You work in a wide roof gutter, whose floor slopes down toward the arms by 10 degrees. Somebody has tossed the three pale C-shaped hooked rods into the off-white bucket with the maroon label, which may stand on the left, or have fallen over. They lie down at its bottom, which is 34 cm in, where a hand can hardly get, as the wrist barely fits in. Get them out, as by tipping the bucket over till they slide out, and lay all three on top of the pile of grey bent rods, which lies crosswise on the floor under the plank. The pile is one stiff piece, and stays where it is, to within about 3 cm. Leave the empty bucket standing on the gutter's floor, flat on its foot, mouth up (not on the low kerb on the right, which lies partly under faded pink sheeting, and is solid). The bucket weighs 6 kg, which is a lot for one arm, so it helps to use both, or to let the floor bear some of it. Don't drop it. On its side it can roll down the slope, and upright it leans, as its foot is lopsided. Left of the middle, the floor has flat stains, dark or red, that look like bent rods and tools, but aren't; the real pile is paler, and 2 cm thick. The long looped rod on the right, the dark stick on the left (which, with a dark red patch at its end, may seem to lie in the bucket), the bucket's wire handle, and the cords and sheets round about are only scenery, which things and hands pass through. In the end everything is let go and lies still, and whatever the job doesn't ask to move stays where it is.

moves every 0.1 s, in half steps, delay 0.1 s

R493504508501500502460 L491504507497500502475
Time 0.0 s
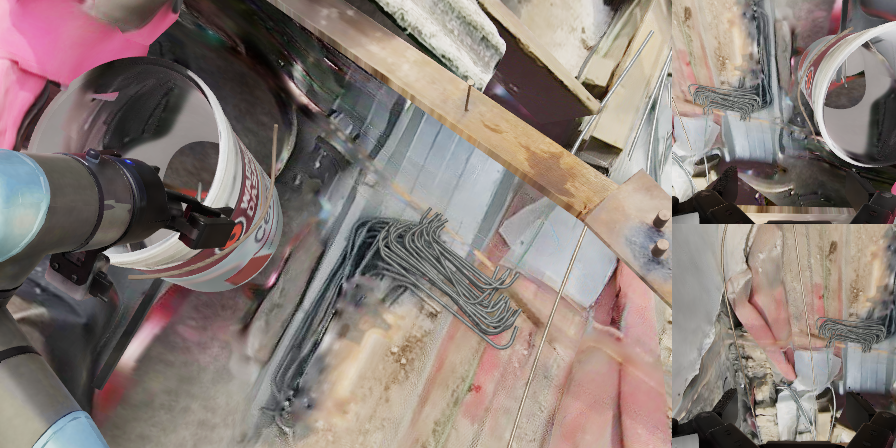C568 R577683260522589540415497553087 L462679332527587542415501553088

R487510516502498506460 L484510515492498506475
R483512521503498508460 L478514520490498510476
R482512519503498508460 L481514521490496510491
R482512519503500508463 L478512520492498509500
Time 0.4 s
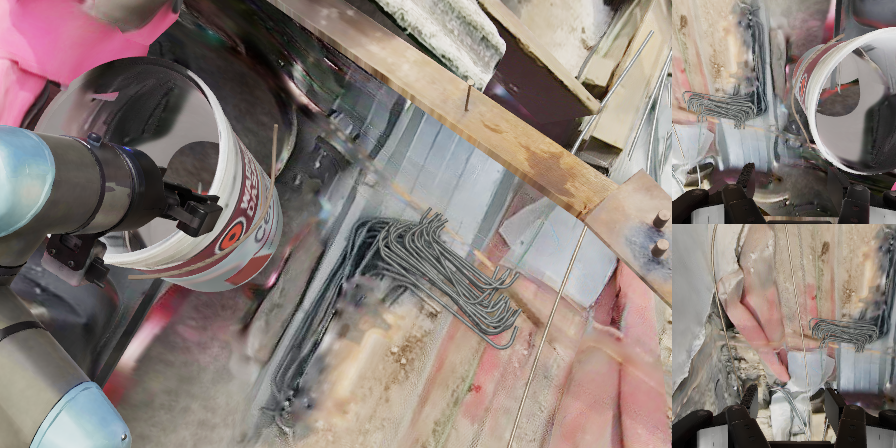C568 R575685263519589542415493552047 L459681335522590538414499551063

R482512519503498508473 L479512522491498507500
R488510514501500504483 L486508514494498505500
R488508514501498504500 L486508514494498505500
R488510514501500504500 L483508514494498505500
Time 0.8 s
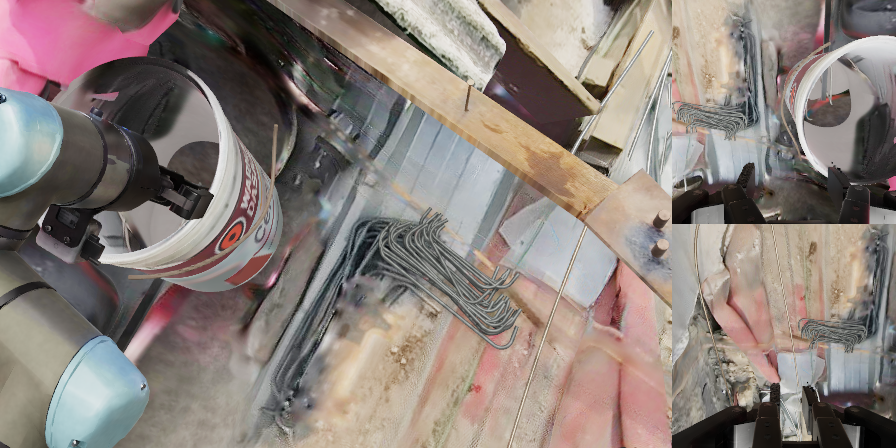C568 R572687266516589543415490552020 L456683338518592534414498550063

R485512517503498508500 L478512520491500507500
R484512518503500508500 L479512519489498506500
R485510520503498508500 L479512522489498506500
R483512521502498506500 L478512520489498506500
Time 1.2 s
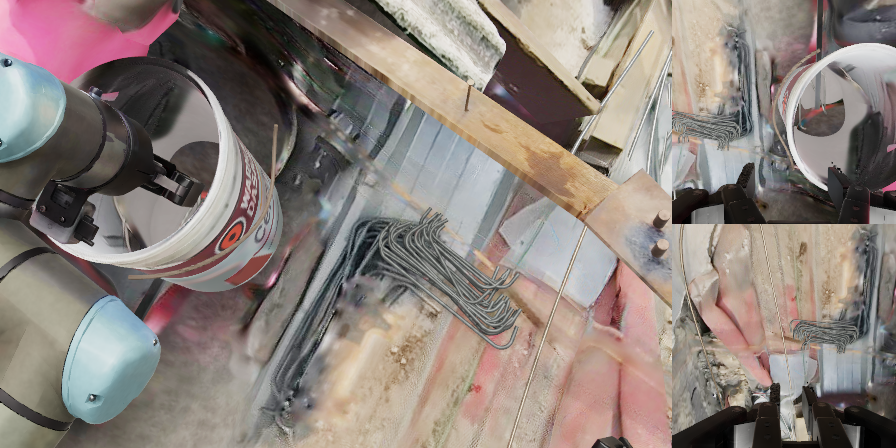C568 R569689269511589545415485551020 L452685342514595528413498549063

R487510516502498506500 L482510516492500506500
R487510516502500506500 L482510516492500506500
R487510516502500506500 L481510518491500505500
R484510518502498506500 L478512520491498505500
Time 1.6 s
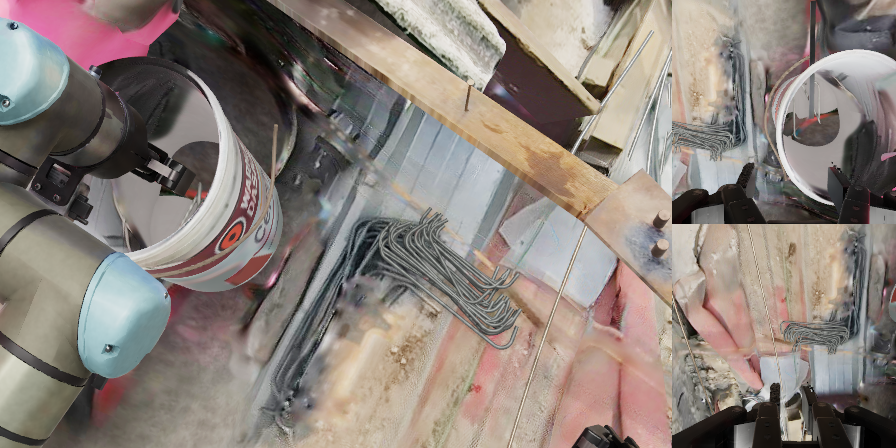C568 R567691272507588546416481550020 L448688345510597523413497549063

R485510517501498507500 L479512519490498503500
R485510517501498507500 L481512521491498505500
R485512517502500506500 L479512522488500504500
R485510517502500506500 L478512520489500506500
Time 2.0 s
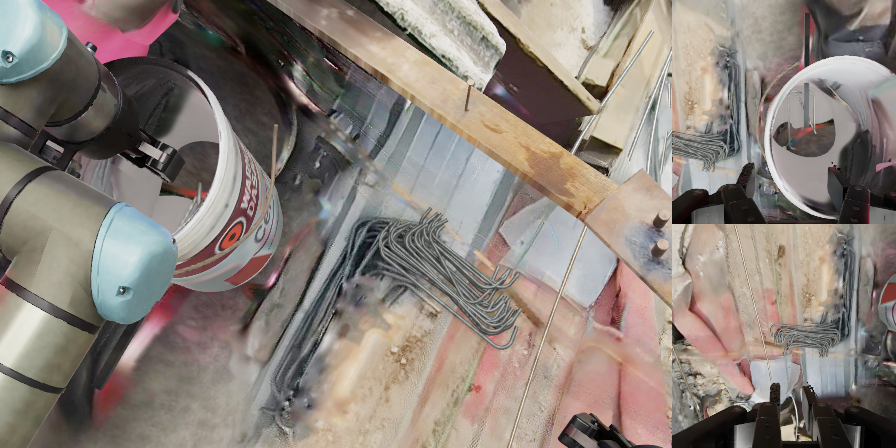C568 R564693275503588547416477549020 L444690349507598517413498549063

R490506513 L484508512492500503500
R490506513501498504500 L487508513494500502500
R490506513502498506500 L484508515493500501500
R487510516503498508500 L478512520490500500500
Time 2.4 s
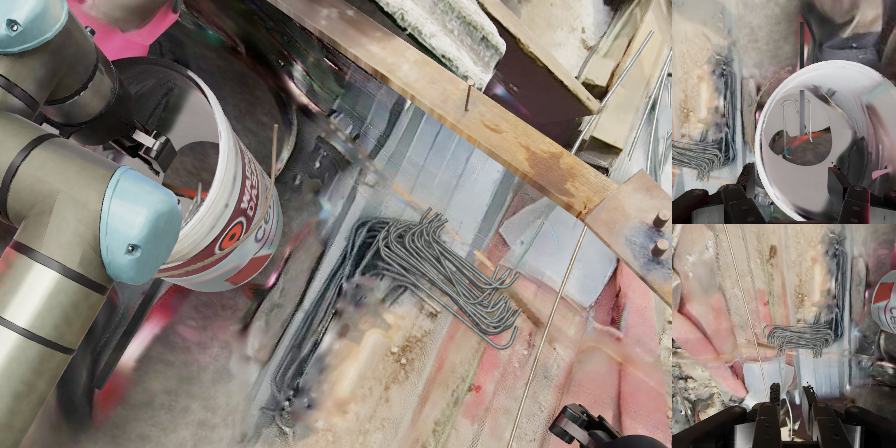C568 R562694278500588548416474548020 L441692352505599512413499549063

R485510517502500506500 L478512520491500502500
R485510517502500506500 L478512520490500503500
R485510517502498506500 L478512520490500503500
R485510517501498507500 L478512520488498502500
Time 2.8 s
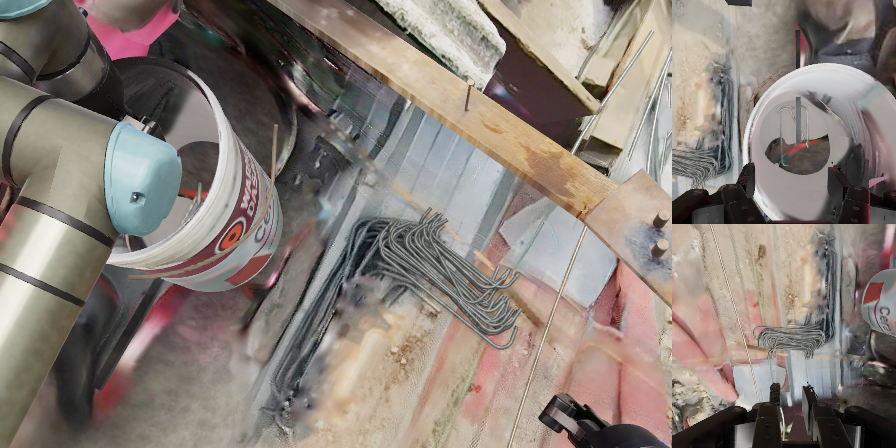C568 R559696281496587549417470547020 L437694356503600505413500549063

R487508513 L484510515493500501500
R488508514501500504500 L484510515493500501500
R490506513502500506500 L482510516493500501500
R485510517503498508500 L478512520490500500500
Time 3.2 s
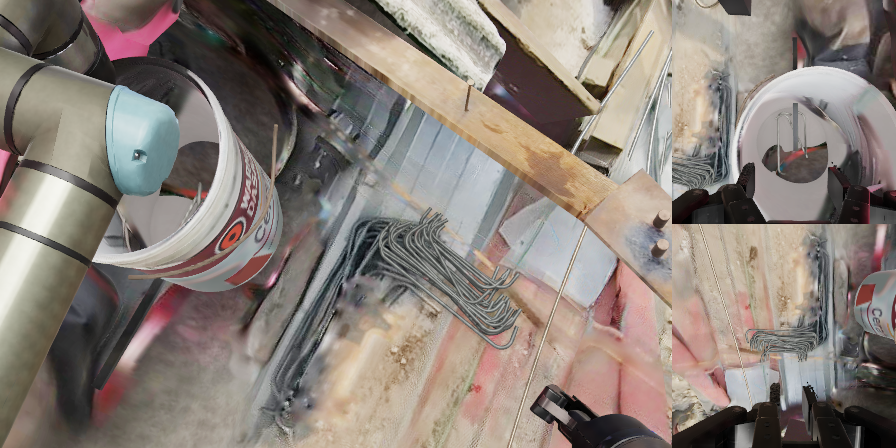C568 R557698283493587549418467547020 L434696359503600500413502548063

R485510517501498507500 L479512519492500499500
R485510517502498506500 L479512519492500499500
R485510517501500507500 L479512519492500499500
R485508517502500506500 L478512520490500500500
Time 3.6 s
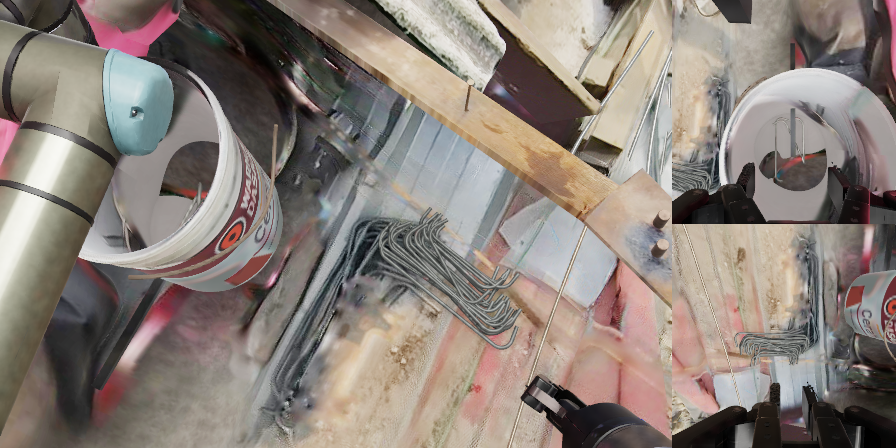C568 R554700286488586550419462545020 L430698362503600494413505548063

R488508514 L484510515493500501500
R489508512501498504500 L484510515493500501500
R487508513501498507500 L482510516493500498500
R485510517501498507500 L478512520492500496500
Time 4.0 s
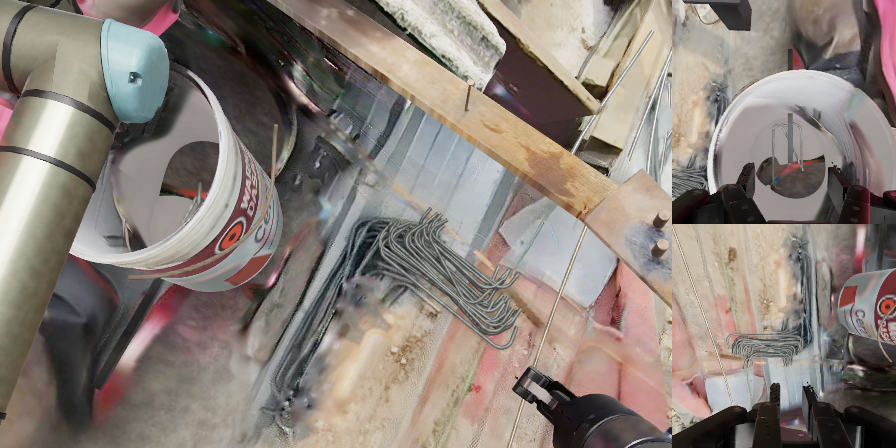C568 R552701289485585550420459545020 L426700365503599489413508548063

R485510517501500507500 L478512520493500498500
R485510517502500506500 L478512520492500499500
R485510517501500507500 L478512520492500499500
R485510517501498507500 L478512520490500497500
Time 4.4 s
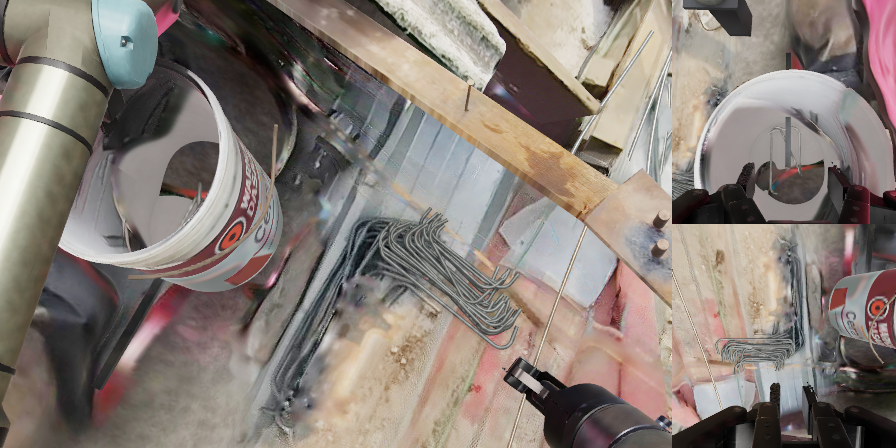C568 R549703292481584551422456544020 L422703369504599484413511547063

R490508513 L484510515493500498500
R490506513502500506500 L484510515493500498500
R488506514 L482512516
R484510515501500507500 L478514520493500498500
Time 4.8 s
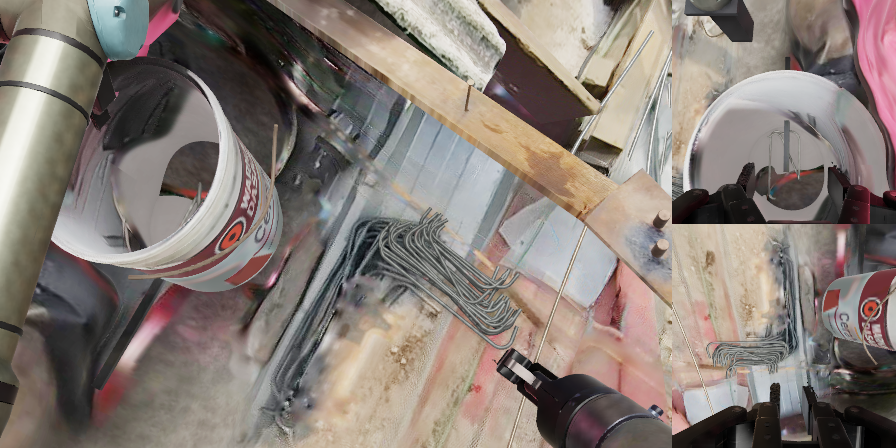C568 R547705294478583551424452544020 L419705372505598480413514547063

R484510515501498507500 L479512519493500498500
R485510517501498507500 L479512519492500496500
R485510517502498506500 L479512519492502496500
R485510517501500507500 L478514520492502496500
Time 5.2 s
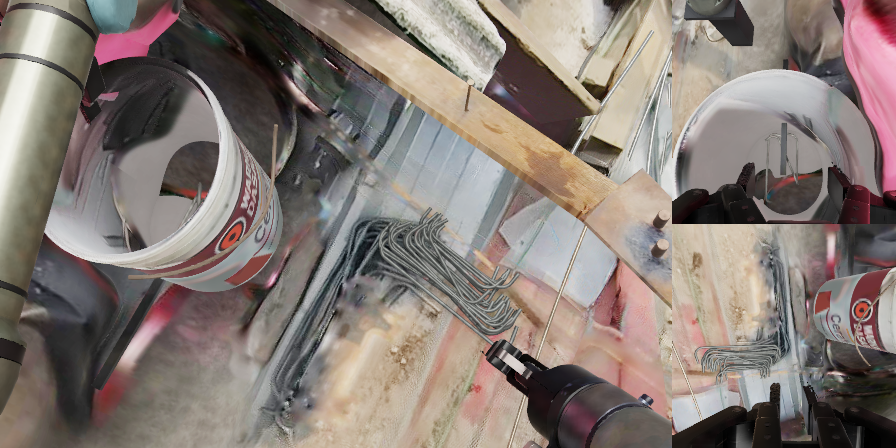C568 R544706297474582551425449543020 L415707375507597475413518546063

R487508513502500506500 L484510515
R487508513499500506500 L483512514496500498500
R488508514501498504500 L481512515495500497500
R485510517501498507500 L478514520493500495500
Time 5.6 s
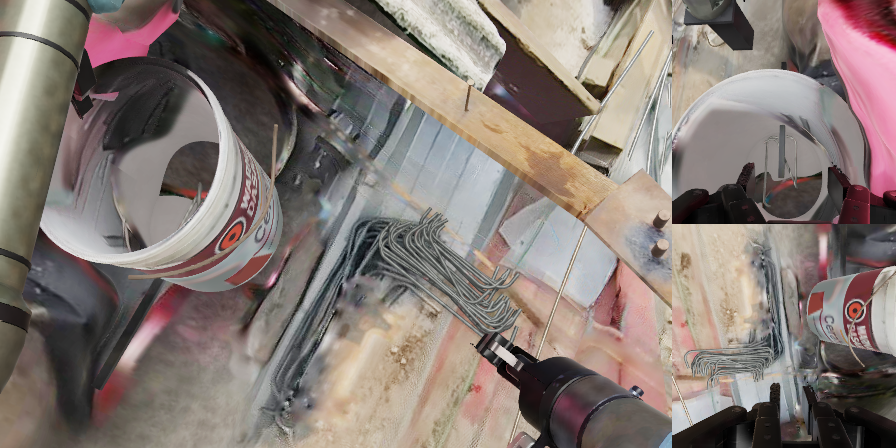C568 R541708299471581551427446542020 L412709378508596472414521546063

R485508517502498506500 L478514520495500497500
R484510515501500507500 L479514519495500497500
R485510517501500507500 L479514519495500497500
R485510517501500507500 L479514519493500495500
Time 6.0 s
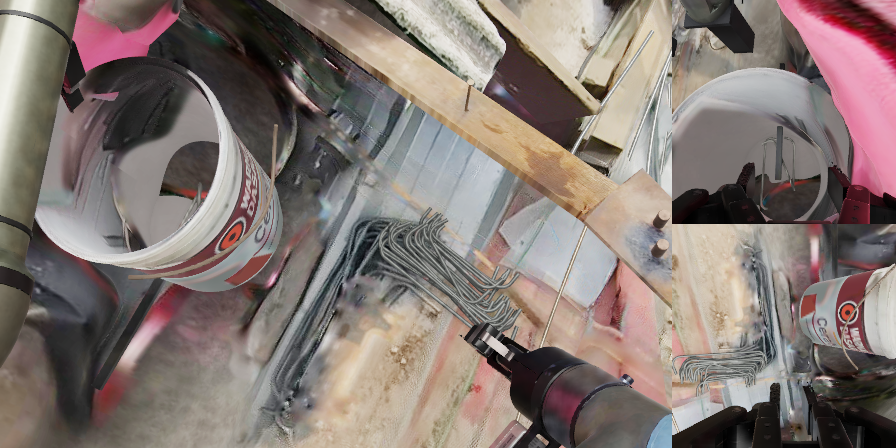C568 R539710302467579552429443541020 L408712382511594468415525546063

R490508513 L484510515
R489506512499498506500 L483512514495500497500
R487508513501498507500 L481514515
R482508516501498507500 L478518517495500497500
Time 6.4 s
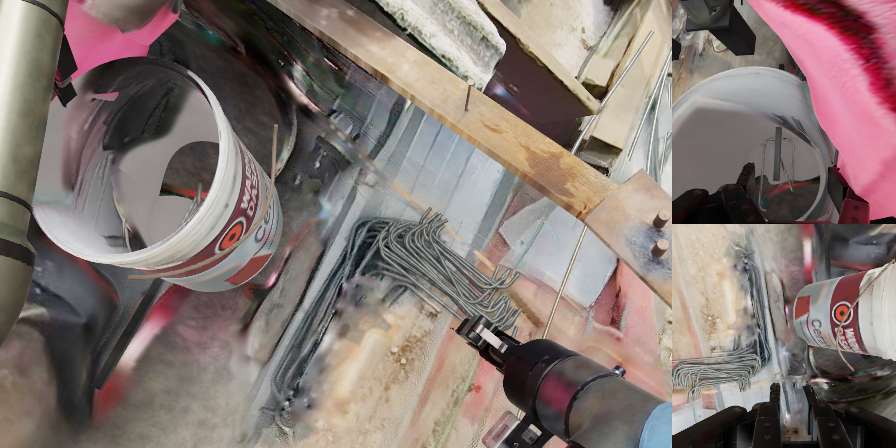C568 R537711304464578552431441541020 L405714384512593466415528545063

R485510517501500507500 L479516519496500495500
R485510517501500507500 L479516519495500494500
R485510517501500507500 L479516519496500495500
R485510517501498507500 L478516517495500497500
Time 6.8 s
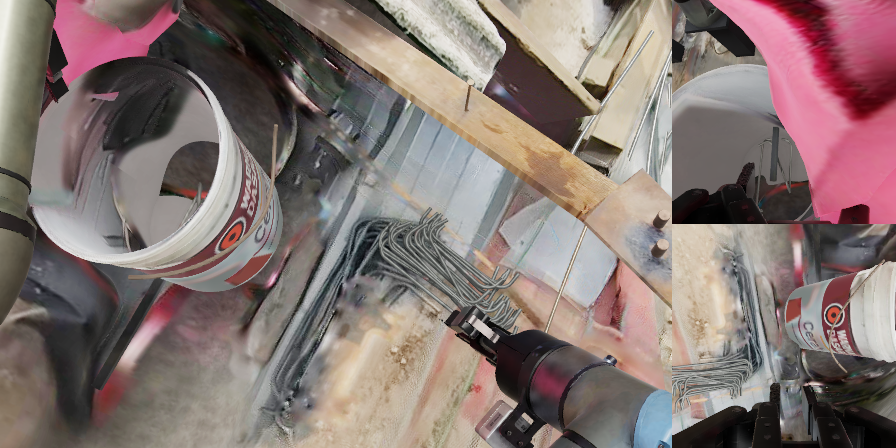C568 R534713308460575552434437540020 L400717388515592463416532544063

R487508513 L483512514
R489508512499500506500 L486516511496500495500
R487506516501500504500 L487520510
R485510517501500507500 L483526511496502495500
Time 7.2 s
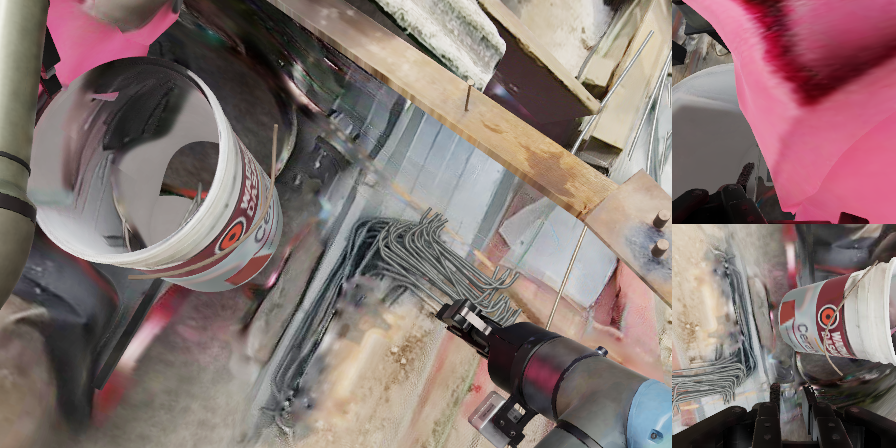C568 R531715310457574552436435540020 L397720390517590461417535543063

R484510518501498507500 L482524512496502495500
R486510514501500507500 L483524511496500495500
R486508514499500506500 L485522510
R489508512499500506500 L486520508498500497500
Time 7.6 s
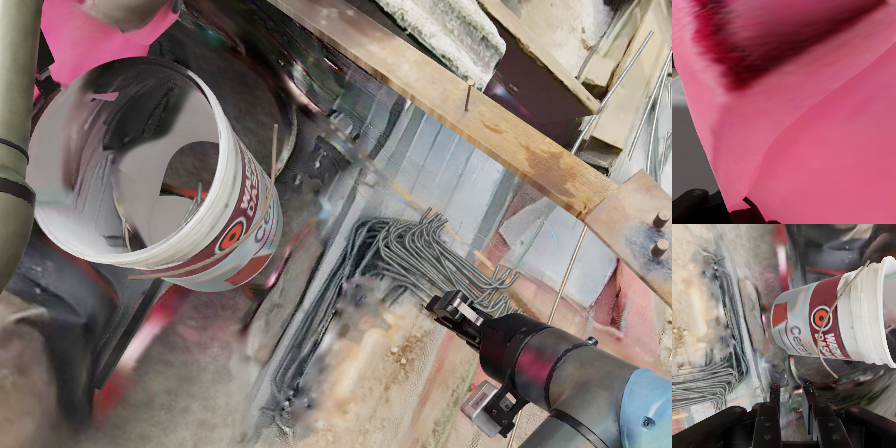C568 R529717313454572552439432540020 L395724392519589459418537543063

R489508512 L488518507
R493504511501498504500 L492512506
R492504509 L498512501
R492504509501500504500 L500514497
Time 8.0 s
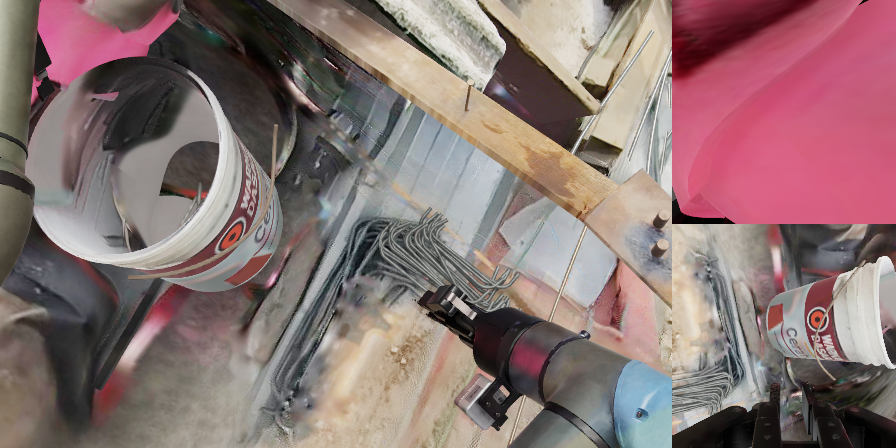C568 R527718315451571551440430539020 L393727393520589458418539543063

R492504512501500504500 L501514494
R490506510 L502510496
R492506509500498503500 L502508496
R492504509500500503500 L502508496
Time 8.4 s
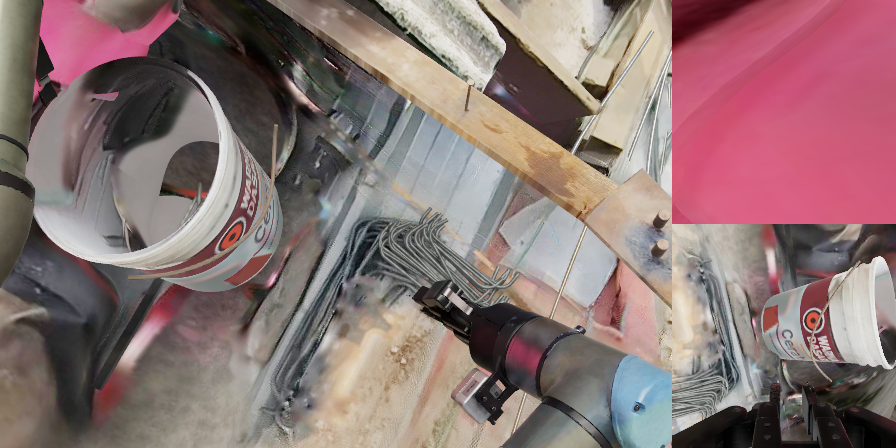C568 R525719316449569551442429539020 L393730392520589458418539543063

R493504508 L503506498
R493502508501500504500 L502506499499500498500
R495502507 L503506498
R495504507 L502506499
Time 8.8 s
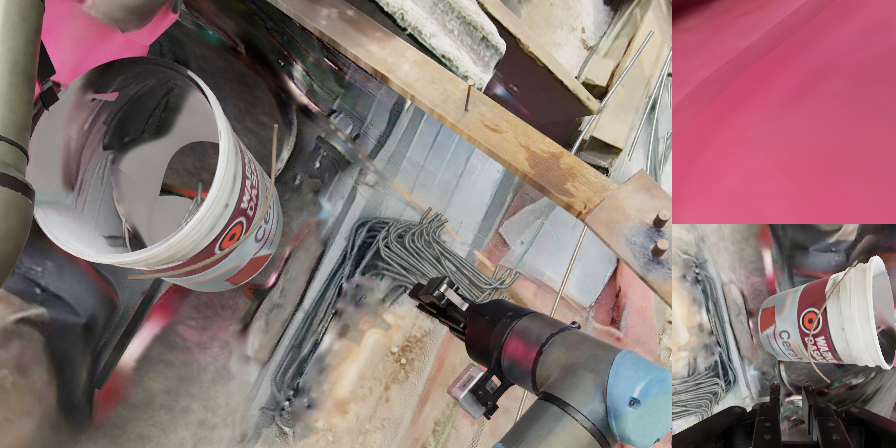C568 R524719317448568551443428539020 L393731392520588458418539543063

R497502505 L500508497
R497502505 L502504499
R495502504500500503500 L500504497
R495502504 L502502499
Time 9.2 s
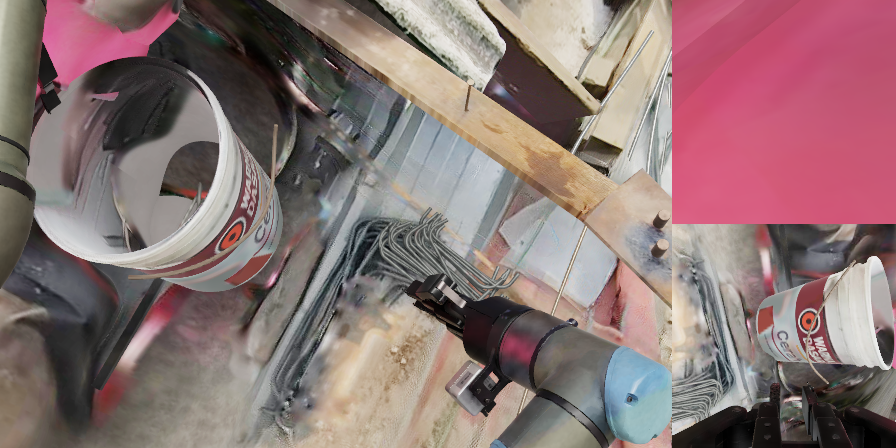C568 R524720318448568551443427539020 L393732391520588457419540543063

R495502504 L502502499
R498502504 L502504499
R498504504500500503500 L502502499
R495504504 L502502499
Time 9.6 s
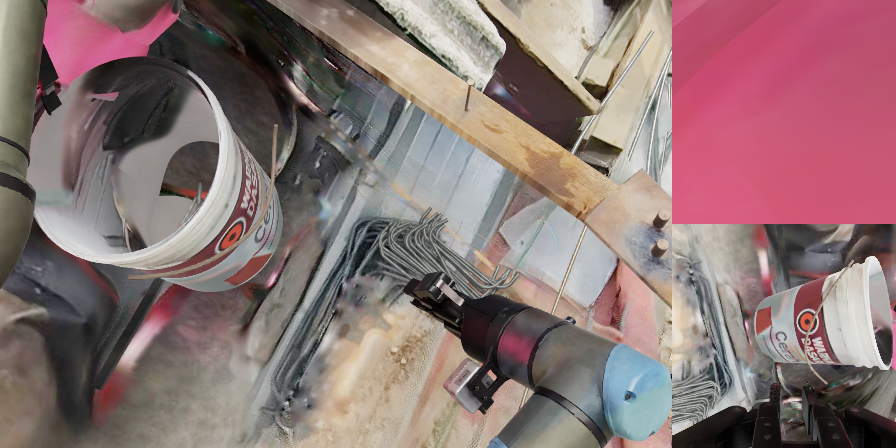C568 R523720319447567551444427539020 L393733391520588457419540543063

R495502504 L502502499
R495502504 L503504498
R498502504 L503504498
R498502504
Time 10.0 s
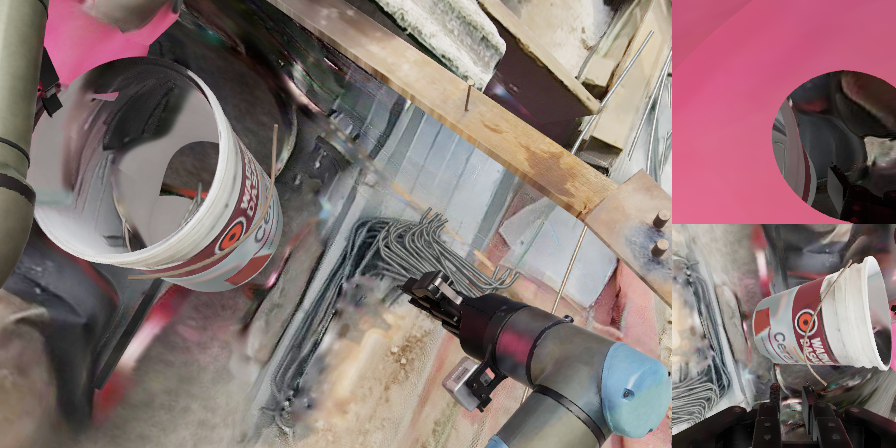C568 R522721320446567551445426539020 L394734391521588457419540543063

hold
hold
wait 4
L502508496
L502514493
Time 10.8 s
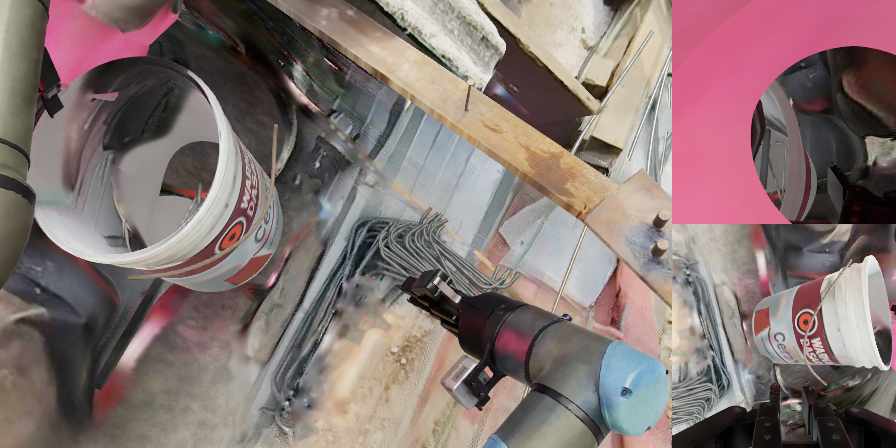C568 R522721320446567551445426539020 L394734390521588458419539543063

L504518489
L504516492
L504514492
L503514495
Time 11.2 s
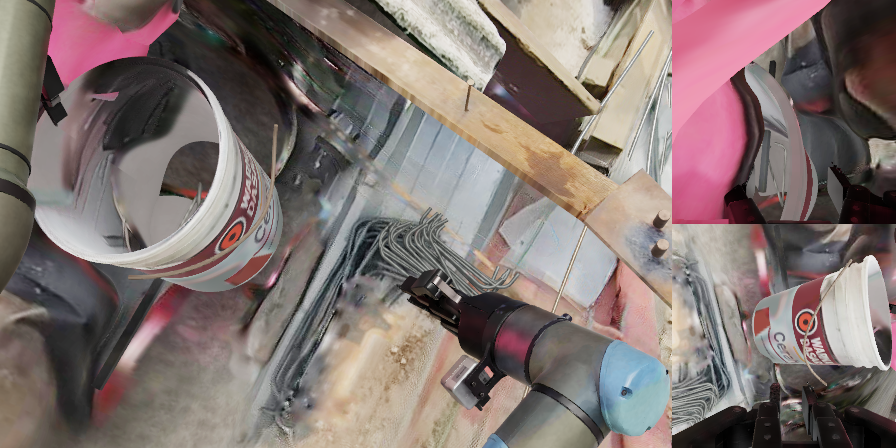C568 R522721320446567551445426539020 L395737389521588458419539543063

L503512495
L503512495
L503508495
L502508496
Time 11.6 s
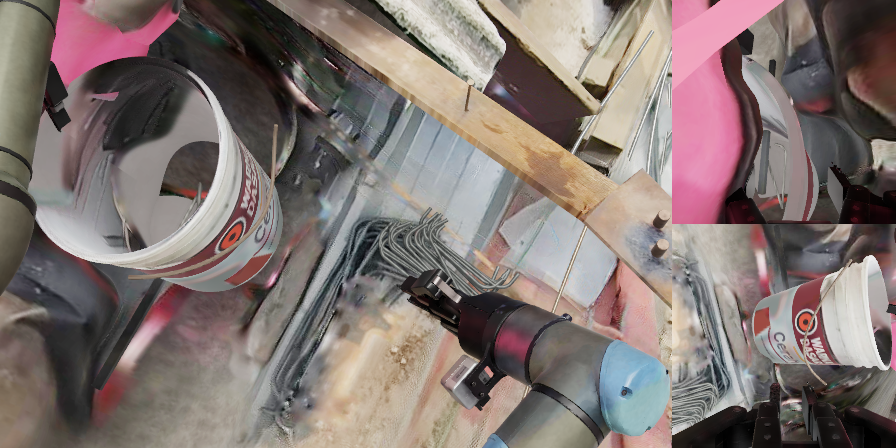C568 R522721320446567551445426539020 L395740388521588458419540543063

L502508496
L502508496
L502506496
L500506497
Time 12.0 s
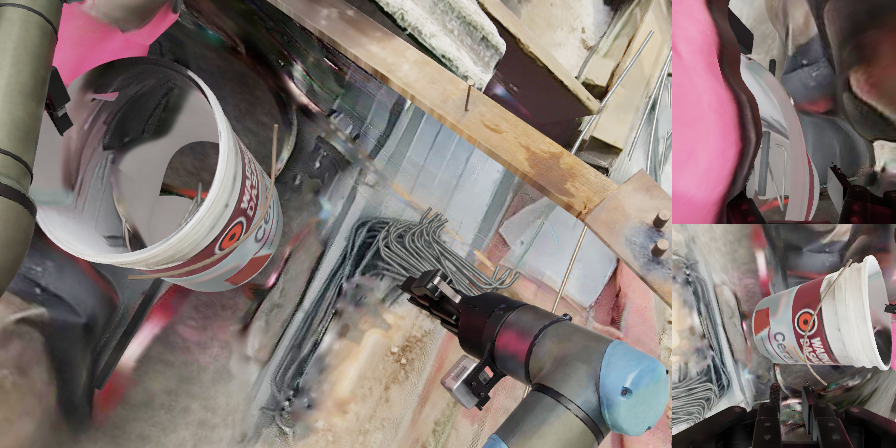C568 R522721320446567551445426539020 L396741387521588458419539543063

L500506497
L500504497
L500504497
L502504499
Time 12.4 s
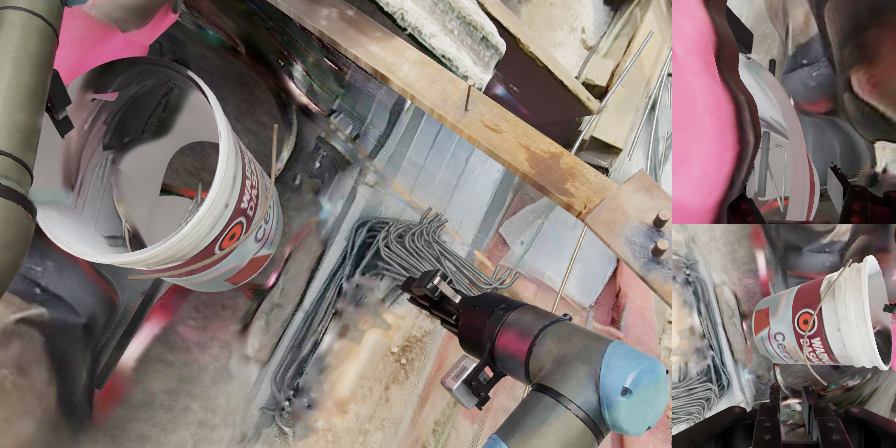C568 R522721320446567551445426539020 L396742386521588458419539543063

L502506499
L502504499
L500506497
L500504497
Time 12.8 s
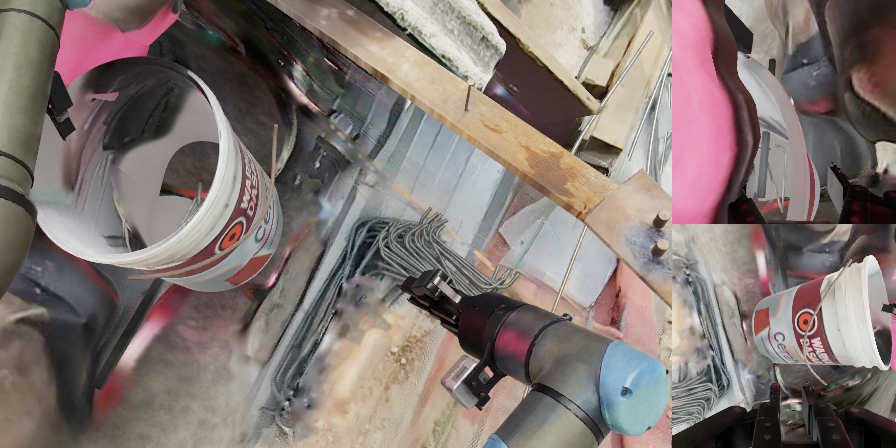C568 R522721320446567551445426539020 L396743386521588458419539543063

L502504496
L503504498
L502504499
hold
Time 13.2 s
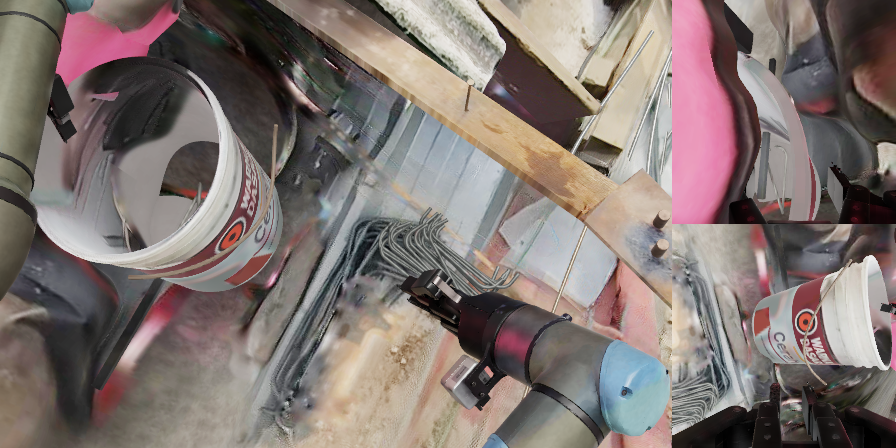C568 R522721320446567551445426539020 L396743386521588458419539543063

hold
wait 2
L500500500500500500460
L500500500500500500460
L500500500500500500460
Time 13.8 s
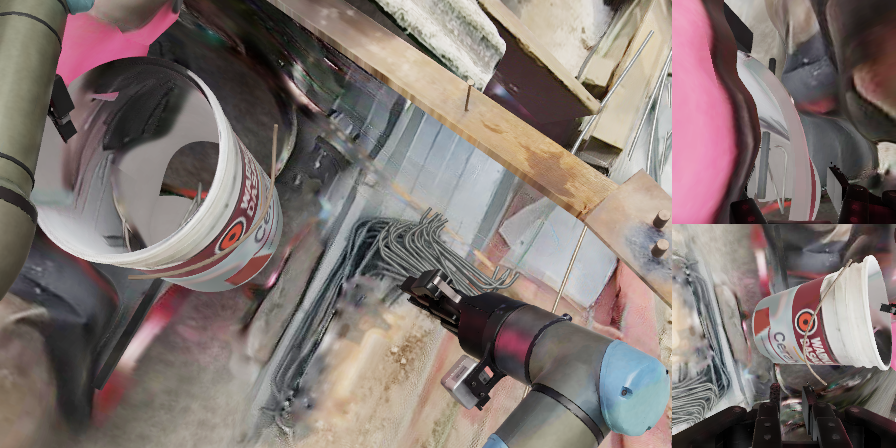C568 R522721320446567551445426539020 L396743386521588458419539543054

L500500500500500500460
L500500500500500500469
L504500499499500498480
L503498500500500497480
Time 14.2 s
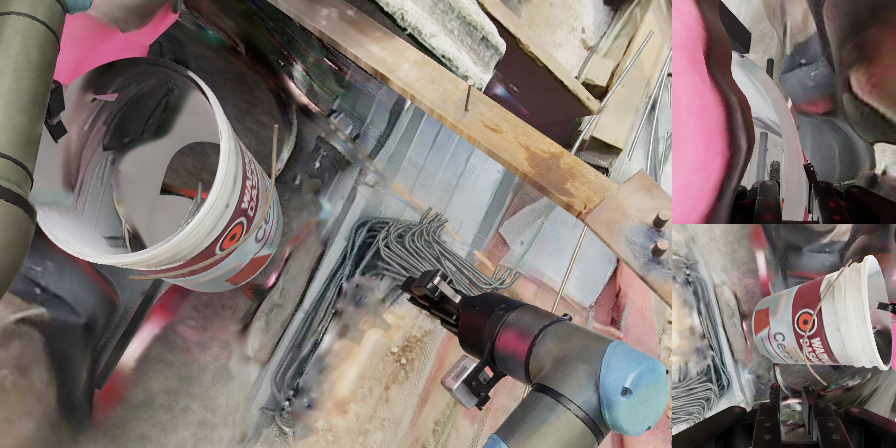C568 R522721320446567551445426539020 L395744386520588458418539543021

L504498499500500497480
L504498499
L504498499
L504498499
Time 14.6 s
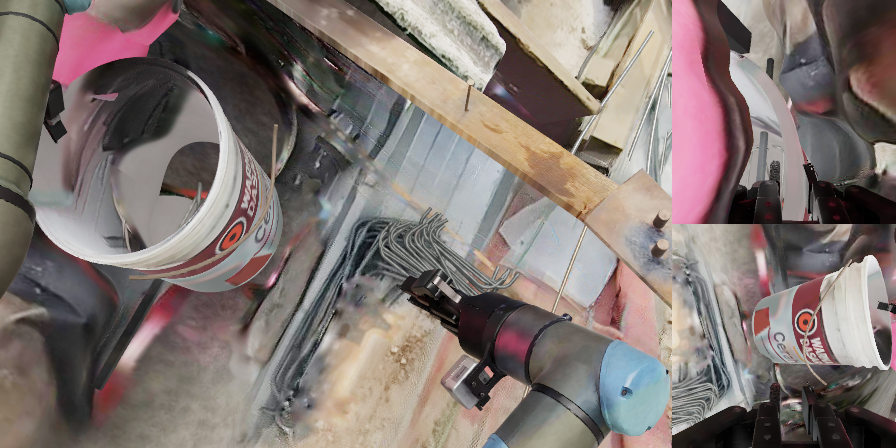C568 R522721320446567551445426539020 L395744386521588458419539543021

L504498499
L504498499
L504498499
L504498499
L504498499
L504498499
L504498499
L504498499
L504498499
L506496498
L506494498
L509492495500500500490
L512490496500500503490
L515486493501498504490
L518484494
L523480490503498500490
L525478490504500502490
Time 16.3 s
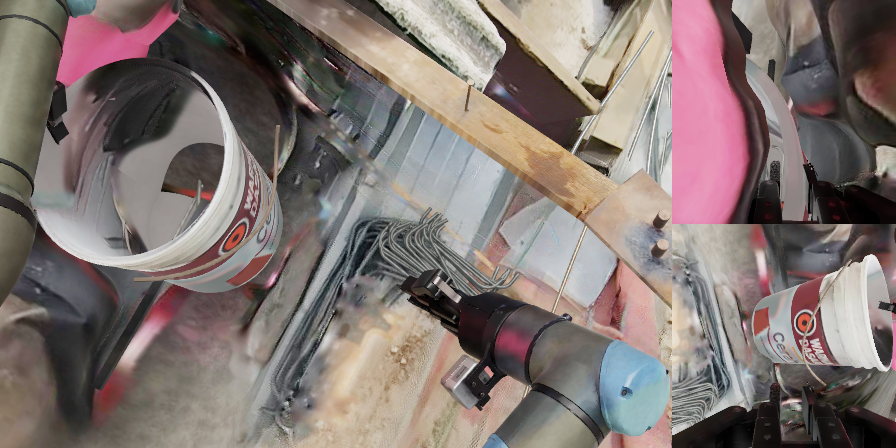C568 R522721320446567551445426539020 L397742384519589459417537542021

L527476489505500503490
L525476490502498506490
L524478489499498506490
L524478489499498506490
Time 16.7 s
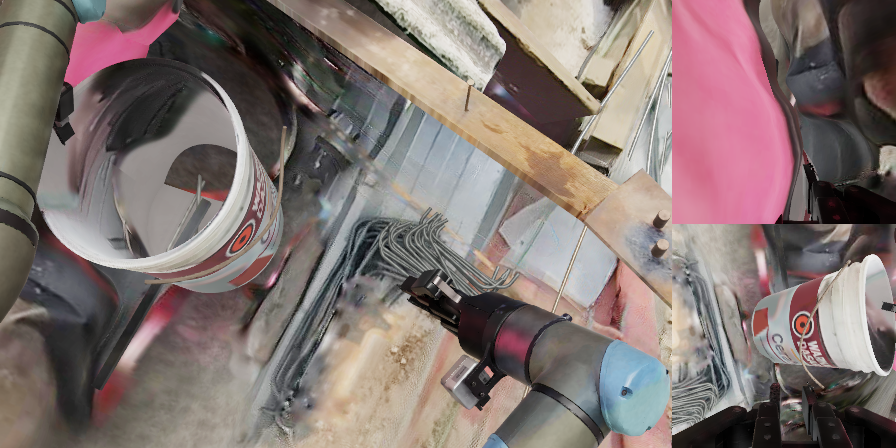C568 R522721320446567551445426539020 L401738383516590460416533542020

L526478487502500506490
L526478487504498505490
L526478487504498505490
L524478489501498504490
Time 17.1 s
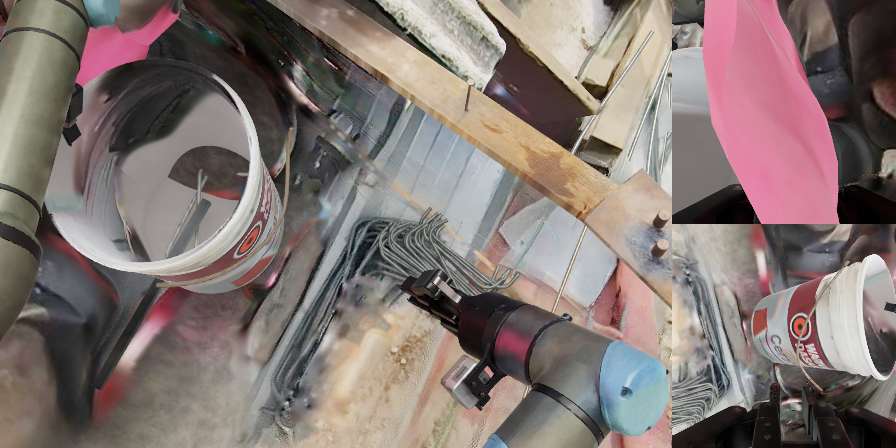C568 R522721320446567551445426539020 L404736380513591461414530542020

L527478489499500506490
L524478489502500506490
L526478487504498505490
L526480487504498505490
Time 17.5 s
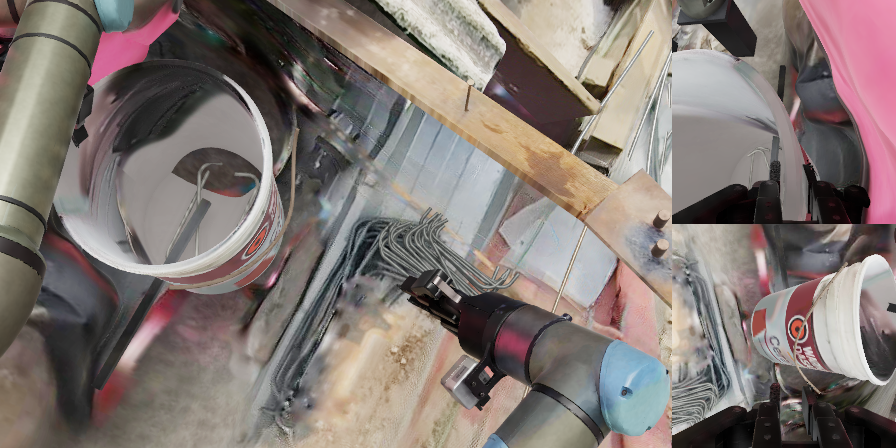C568 R522721320446567551445426539020 L408732378509592462413526541020

L525478490502498506490
L525478490501500507490
L524480489499498506490
L526482487501498504490
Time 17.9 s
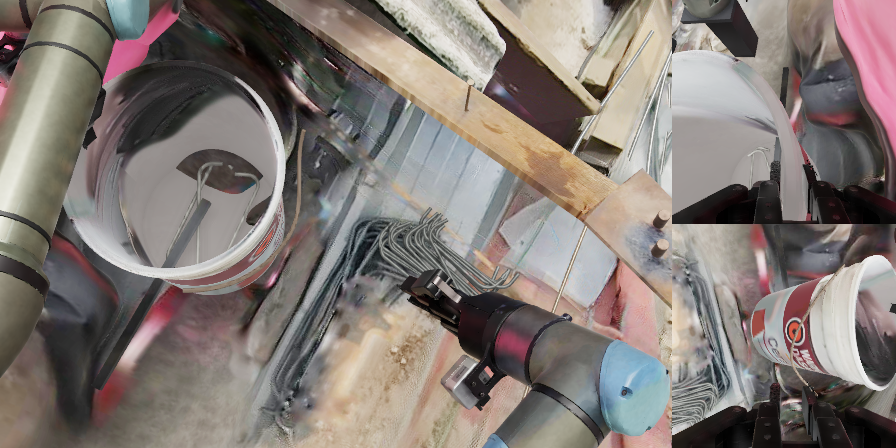C568 R522721320446567551445426539020 L412729376506592462411522540020

L523486490
L518488494502500503490
L512492496
L512492496
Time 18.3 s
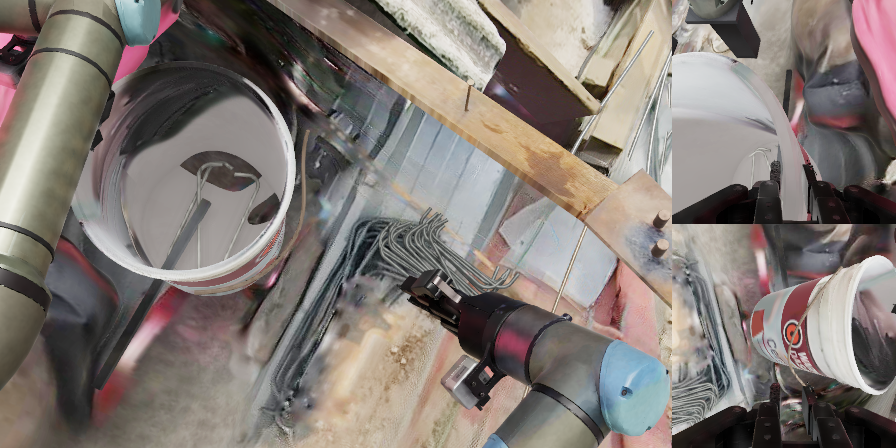C568 R522721320446567551445426539020 L414728374504593463410520540020

L512492496497498500490
L512492496
L510494497
L509496498
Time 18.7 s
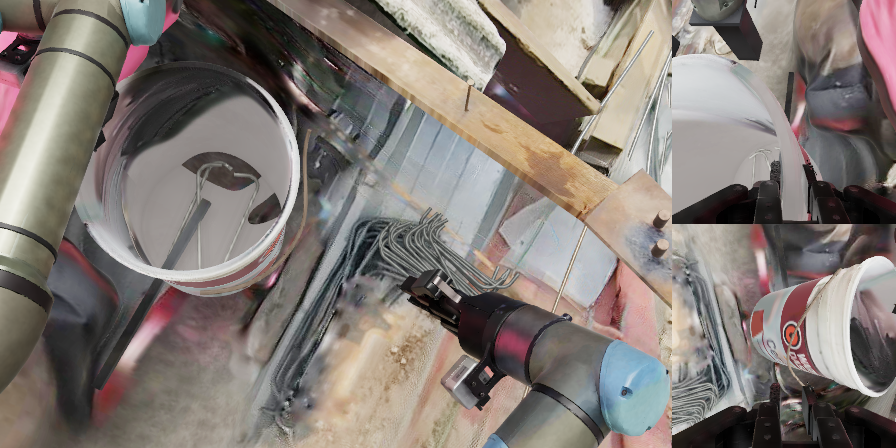C568 R522721320446567551445426539020 L415727374504592462410520539020

L510494497
L512494498503500500490
L513494497
L512494498
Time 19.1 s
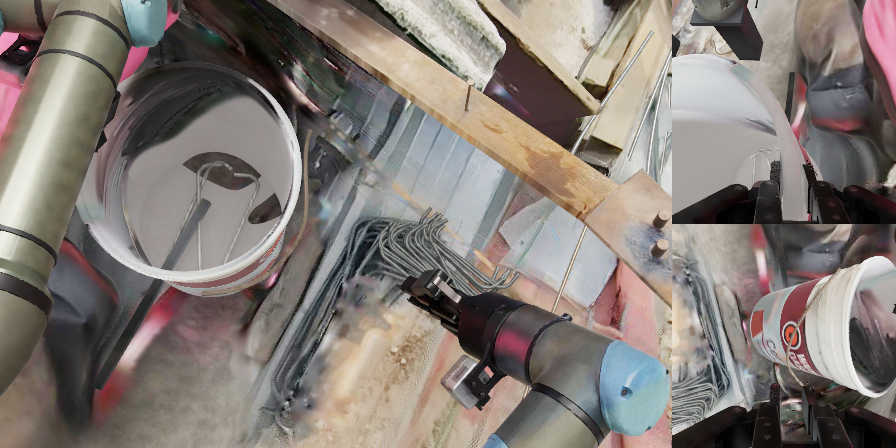C568 R522721320446567551445426539020 L416727373503593463410519539020

L510494497494498499490
L510494497493496501490
L510494497494496502490
L509496498
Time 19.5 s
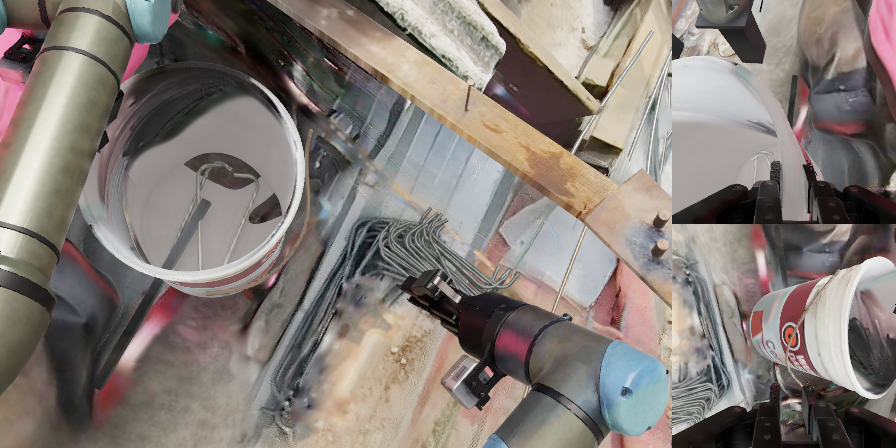C568 R522721320446567551445426539020 L417726373503592460409519536020

L509496498502502499490
L510496497501502494490
L509496498
L510498500
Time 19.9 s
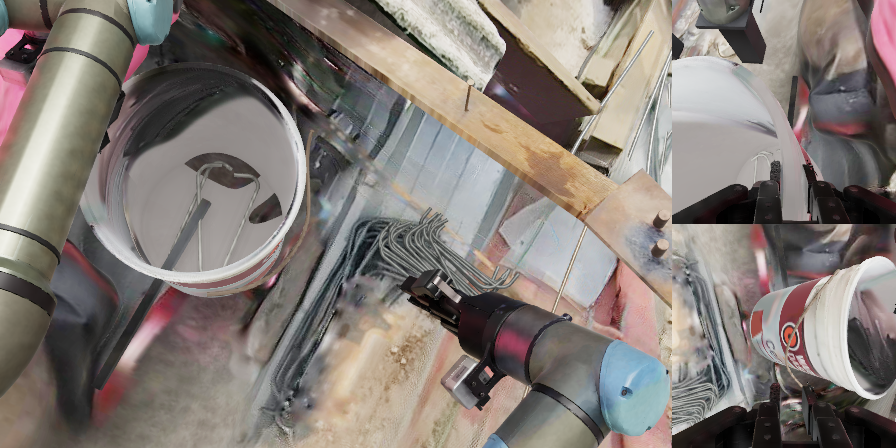C568 R522721320446567551445426539020 L417726372504592460409520537020

L506498501
L506498501
L506498501
L506498501
L506498501
L506498501
L507498499
L509496498502500499490
L513494497
L516494495501500502490
L521492494502500503490
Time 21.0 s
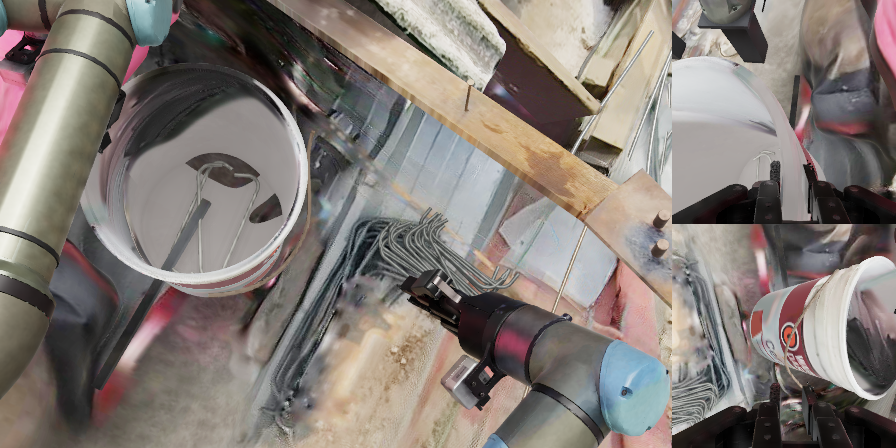C568 R522721320446567551445426539020 L418725372504592461409520537020

L521490491
L524488489502500503490
L528488488502498503490
L532486485504498505490
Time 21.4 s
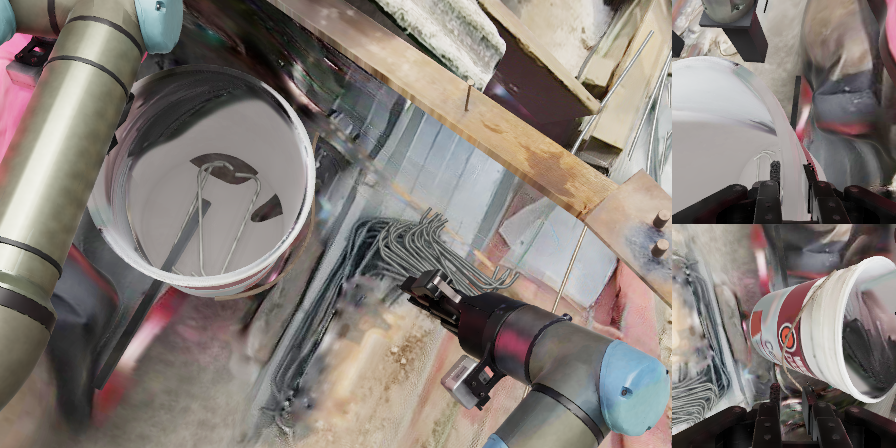C568 R522721320446567551445426539020 L422723370501593462409516537020

L530486486504498505490
L530486486502500506490
L530488486502500506490
L530488486502500506490
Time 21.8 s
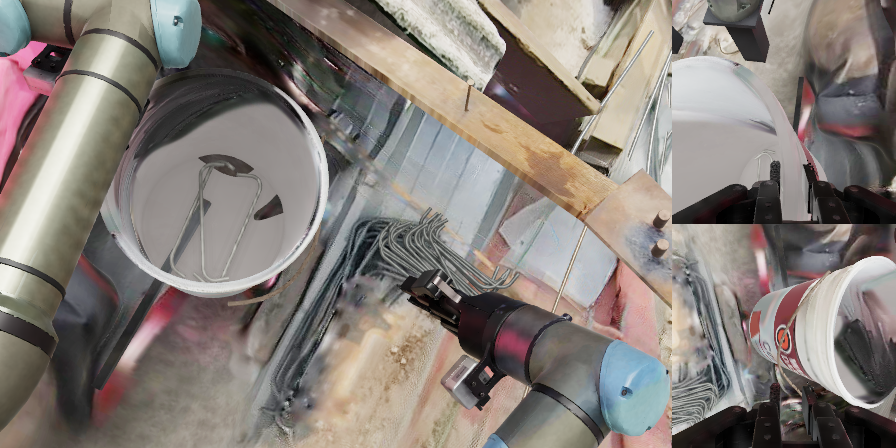C568 R522721320446567551445426539020 L426721368498593464408512536020

L529488485505498506490
L530488486505498506490
L530488486505498506490
L528488488
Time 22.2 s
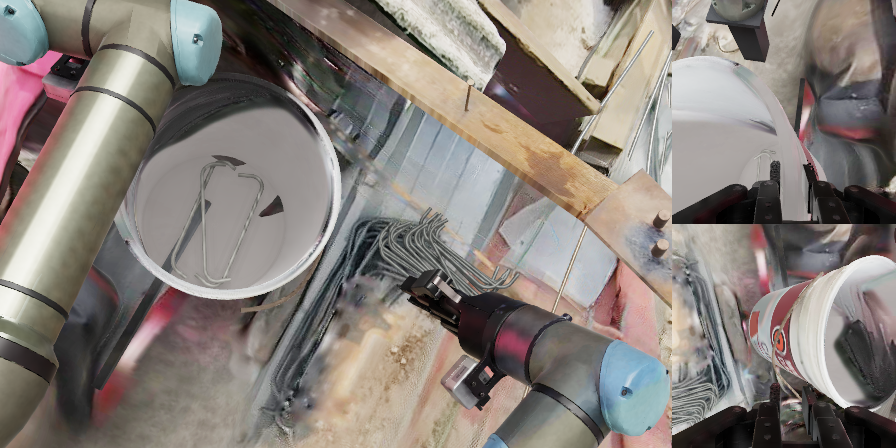C568 R522721320446567551445426539020 L430720366494594466407507535020

L530490486501500504490
L530490486501500504490
L530490486502500506490
L529490485505498506490
